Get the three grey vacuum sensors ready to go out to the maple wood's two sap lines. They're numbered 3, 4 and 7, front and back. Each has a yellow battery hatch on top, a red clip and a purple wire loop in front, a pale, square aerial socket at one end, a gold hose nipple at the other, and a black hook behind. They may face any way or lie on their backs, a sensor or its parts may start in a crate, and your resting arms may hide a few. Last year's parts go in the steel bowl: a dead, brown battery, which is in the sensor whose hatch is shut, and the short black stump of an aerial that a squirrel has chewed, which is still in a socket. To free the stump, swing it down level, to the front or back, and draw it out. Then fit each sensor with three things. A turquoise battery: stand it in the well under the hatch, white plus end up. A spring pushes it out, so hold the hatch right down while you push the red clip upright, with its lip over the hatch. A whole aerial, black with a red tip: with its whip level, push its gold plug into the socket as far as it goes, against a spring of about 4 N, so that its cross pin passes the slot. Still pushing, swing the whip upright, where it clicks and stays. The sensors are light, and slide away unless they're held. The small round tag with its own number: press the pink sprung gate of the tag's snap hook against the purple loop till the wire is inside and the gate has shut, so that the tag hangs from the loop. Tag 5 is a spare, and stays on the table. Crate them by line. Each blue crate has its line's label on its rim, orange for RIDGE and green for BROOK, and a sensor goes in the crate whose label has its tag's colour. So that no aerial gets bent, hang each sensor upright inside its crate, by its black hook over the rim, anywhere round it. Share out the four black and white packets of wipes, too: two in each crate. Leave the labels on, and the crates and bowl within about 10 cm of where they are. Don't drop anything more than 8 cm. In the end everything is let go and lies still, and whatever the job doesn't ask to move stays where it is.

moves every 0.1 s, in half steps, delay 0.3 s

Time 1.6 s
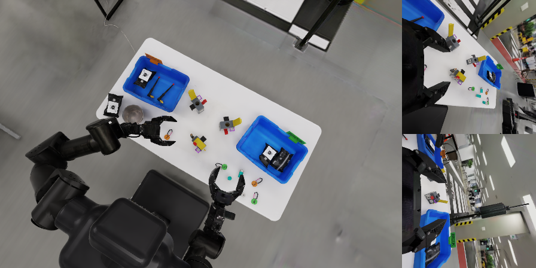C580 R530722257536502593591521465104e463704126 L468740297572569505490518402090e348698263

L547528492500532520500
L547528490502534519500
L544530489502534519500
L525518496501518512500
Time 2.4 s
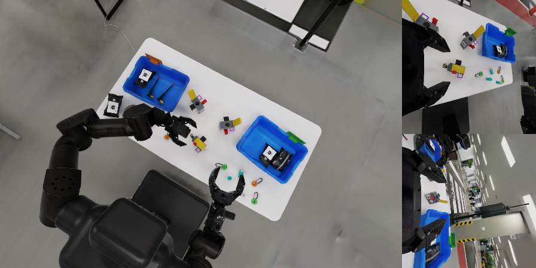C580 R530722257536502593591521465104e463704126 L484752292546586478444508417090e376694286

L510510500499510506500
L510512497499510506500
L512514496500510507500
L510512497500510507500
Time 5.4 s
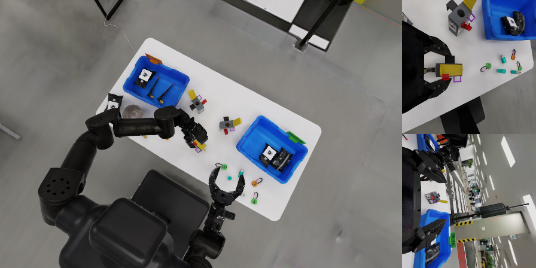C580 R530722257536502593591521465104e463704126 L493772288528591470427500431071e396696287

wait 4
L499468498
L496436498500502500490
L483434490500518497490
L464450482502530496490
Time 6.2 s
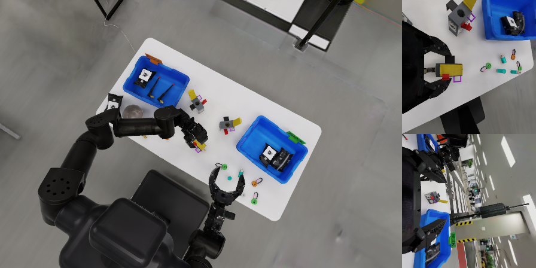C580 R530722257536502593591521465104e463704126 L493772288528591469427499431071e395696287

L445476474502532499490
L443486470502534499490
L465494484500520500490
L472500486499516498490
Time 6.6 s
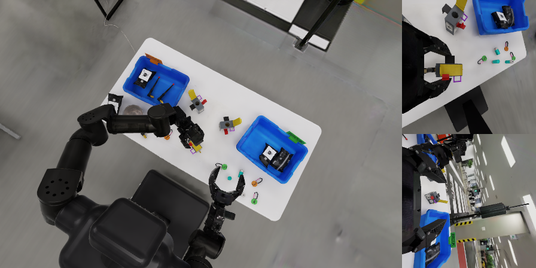C580 R530722257536502593591521465104e463704126 L487762285524591466418500442071e390692290

L466502481499520498490
L461506482500520500490
L480504487500512500490
L486506491500510500490
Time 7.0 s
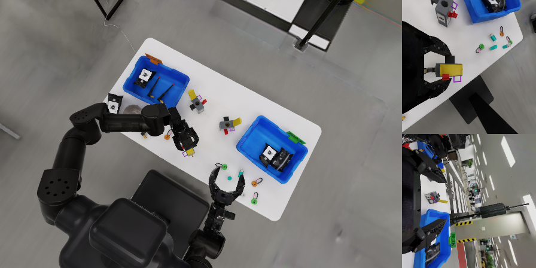C580 R530722257536502593591521465104e463704126 L479761281518591462410500457071e385690291

L484510489500512500490
L482512493500510500490
L484510495500508500490
L486508495500506500490
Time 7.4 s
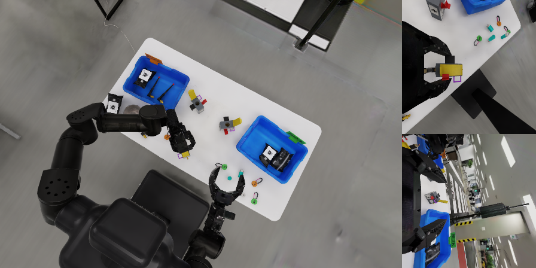C580 R530722257536502593591521465104e463704126 L474763277514591461405500467071e382690290

L488508494500506500490
L488508494500508500490
L489508496500508500490
L492504499
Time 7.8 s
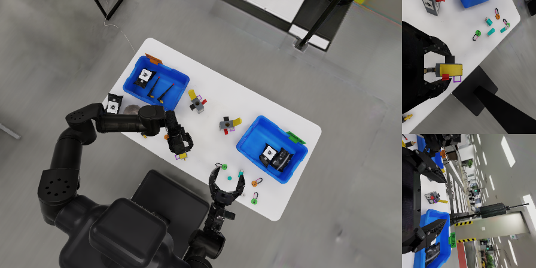C580 R530722257536502593591521465104e463704126 L472764276512591460404501472071e381690290

L496500501
hold
hold
hold
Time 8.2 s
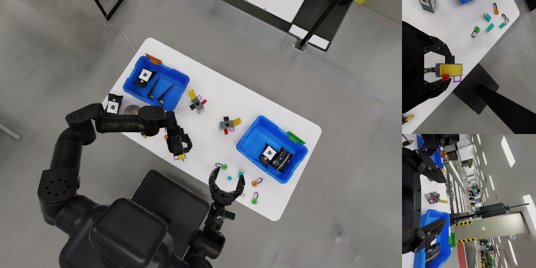C580 R530722257536502593591521465104e463704126 L470765276511591460403501476071e381690290

L500512500
L501520502499498498490
L501524502
L502520499498500497490
L502516499
L502512499
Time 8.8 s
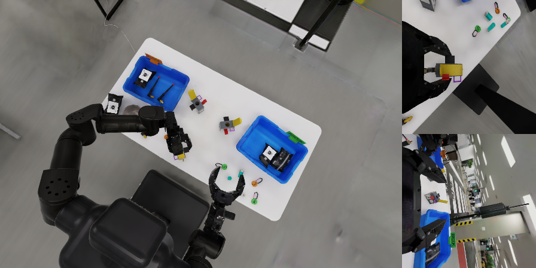C580 R530722257536502593591521465104e463704126 L470769276511591459403501475071e381691290

L503510498
L503514498
L502514499
L502508499500498500514
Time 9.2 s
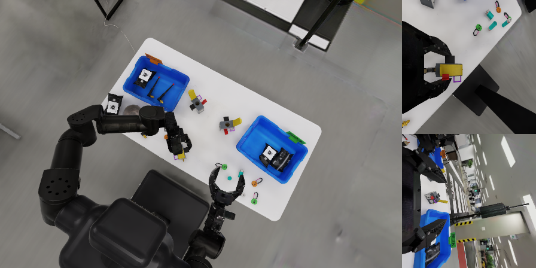C580 R530722257536502593591521465104e463704126 L470771276512590459403502475071e381692289

L500504500502498499514
L500504500500500500512
L500502500500500500506
hold
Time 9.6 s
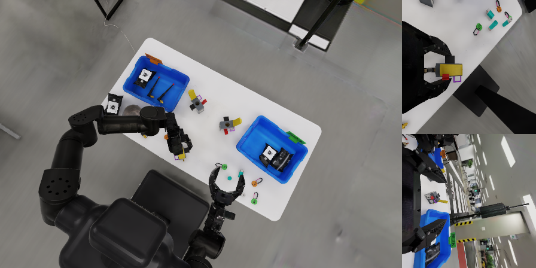C580 R530722257536502593591521465104e463704126 L470773276513590459403502475075e381693289

hold
hold
hold
hold
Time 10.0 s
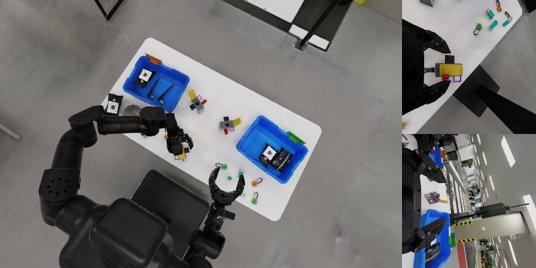C580 R530722257536502593591521465104e463704126 L470773276513590459403502475084e381693288

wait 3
R473512508492486496460 L496472505
R448526517483474490460 L496446511
R440526517480470490460e584492459 L499428518499496496500
R440524517481470492460e600490460 L499426518498494494500
R460514513490480493460 L498450514499496496500
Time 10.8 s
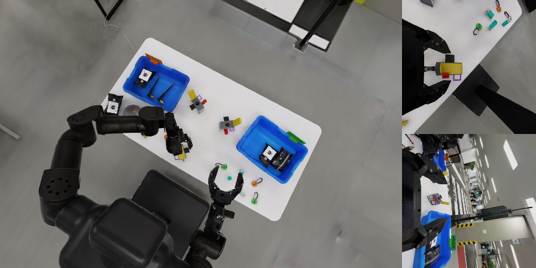C580 R526724258530506595594517470092e466704124 L469770276512590459403502475084e380692289

R458514514490480493460 L499474508494486489500
R443524518483472490460e571498494 L495486504488476481500
R437522520480468490469e578502501 L489490506487472480500
R436522521481468492483 L491490502487474480500
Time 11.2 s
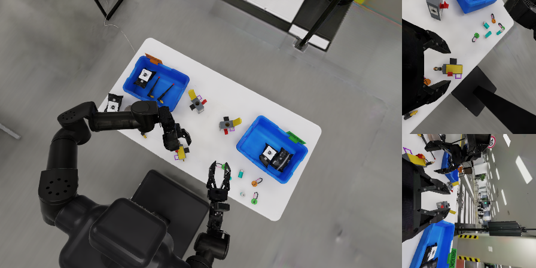C580 R516729261513516598599509486038e481703119 L469758279518589458405505470084e374688290

R436520521483468490500 L491492502486474478460
R437522520482468489500 L490492503484474479460
R438522521482468489500 L487494502486472481460
R437522522483468490500 L490494503487472480468
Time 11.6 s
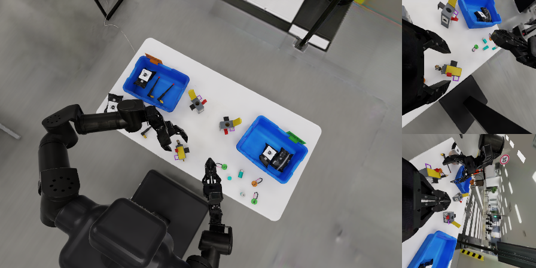C580 R503736264492530595600502507000e494704120 L468756280540580456414516451081e362687286

R438524521483468490500 L487494500487474480480
R438526521482468489500 L486494501487474480490
R440528520482468489500 L486496501486474481500
R440528520483468490500 L487498502486474481500
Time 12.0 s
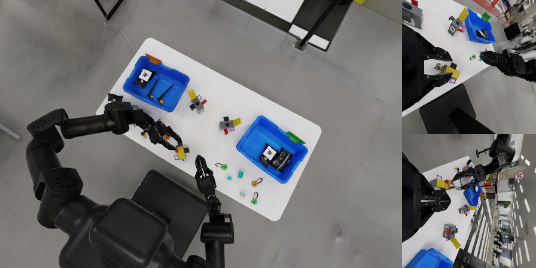C580 R490742268474545585595498530000e506708129 L466754281561568459430523433034e351684281

R443534520482468489500 L486500505486472481500
R444536519482468489500 L485500504486472481500
R467518512491482494500 L488502501492484489500
R476518511492484493500 L490502503493488490500
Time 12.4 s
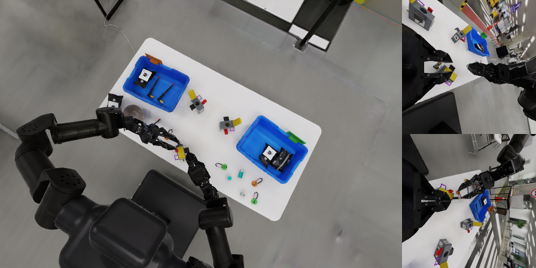C580 R478749271460559570586497552000e517712145 L464752282578553467448525418028e344681276

R470530507488482494500 L495496506492484486500
R471526512489482496500 L490504503492484489500
R482518506492488496500 L494502502495490494500
R496506505498496497500 L494500505493484490500
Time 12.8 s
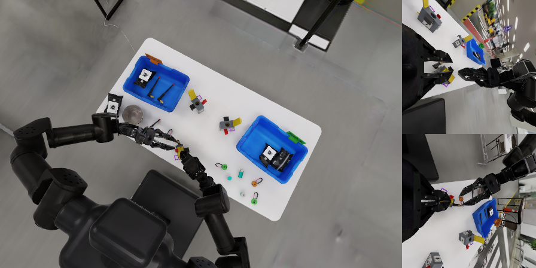C580 R470755273453567557576498565000e522713158 L463752283587542475463524410028e341681273

L492494509488476481500
L485502504486474481500
L485504504486472481500
L485502504486472478500
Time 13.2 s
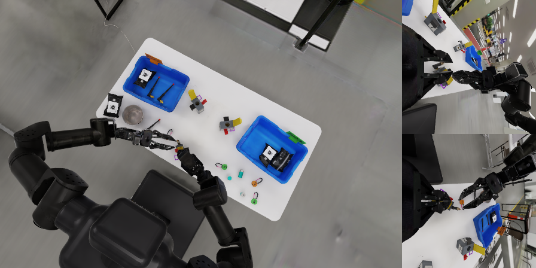C580 R467757274451571551572500570000e524713165 L462751284593533484476522405028e339682270

L486504505486472478500
L486506508486472481500
L488504507486472481500
L490506510486472478500
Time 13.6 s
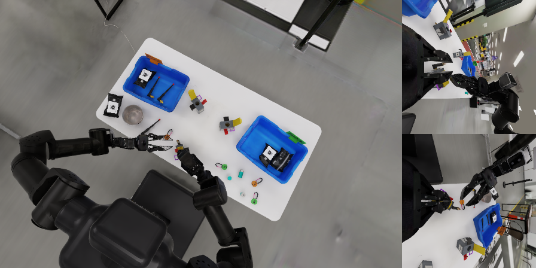C580 R467758274451571551572500570000e524713165 L459751285599517501499514401028e339688264

L492508509486472478500
L495508506492484489500
L497504502
L499498506
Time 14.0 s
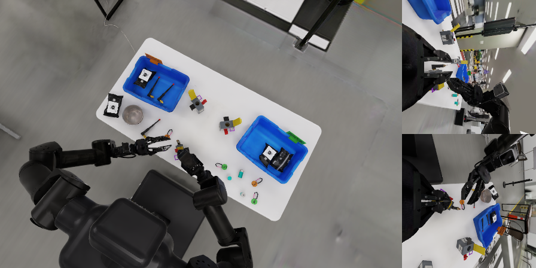C580 R467758274451571551572500570000e524713165 L457751287598502520520503402028e341696256

L501498504
L501498504
L501498504
hold
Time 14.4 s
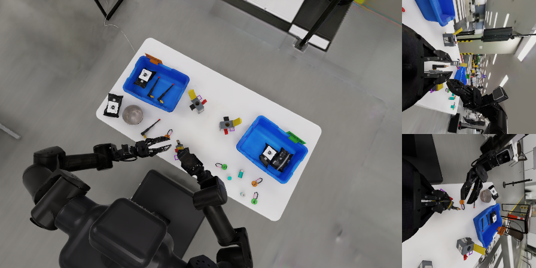C580 R467758274451571551572500570000e524713165 L456752287597500525525499403028e342699253

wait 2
R499516498 L514514505
R499528498 L524524509503500500500
R501530494 L522520509
R503518498 L518518507
R503512498 L516518505
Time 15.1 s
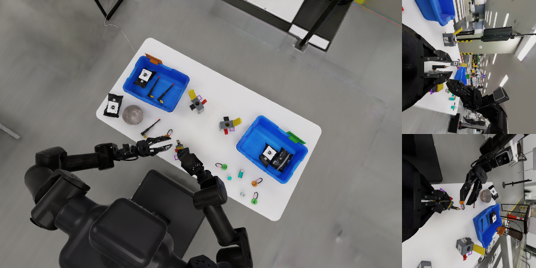C580 R467759275451570551572499570000e524714165 L458753288597500524524500403028e344700252

R503508498 L516516505
R500508497 L514514505
R502508499 L511512504
R502506499 L507508502
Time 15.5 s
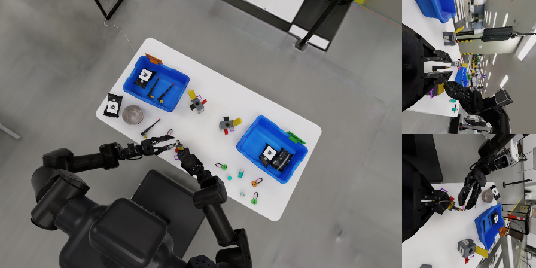C580 R467762275450570551572500570000e523714164 L462757289597500525525501403028e348705251

R502508499 L506508501
R502512499 L510512500
R500514497 L510512500
R502512496 L504506499500500500473
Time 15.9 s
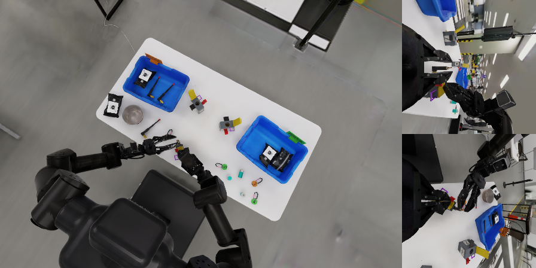C580 R467763274451570551572500570000e523714164 L464759290597500525525501403028e350707251

R504510495 L502502499500500500473
R502510493 L502500499500500500483
R502510493 L500500500500498500489
R502510493 L500500500500498500489
